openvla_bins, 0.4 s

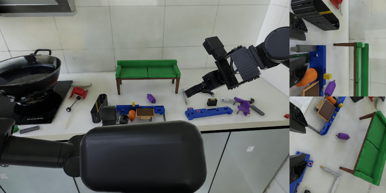R 195 -16 720, -34 29 90, 86 -28 42, 44. L -125 95 807, -3 -32 95, 100 -2 2, 34. Camera 562, 0 -83 -55

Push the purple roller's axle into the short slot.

96 132 161 130 131 133 101 127 132 116 128 129 128 112
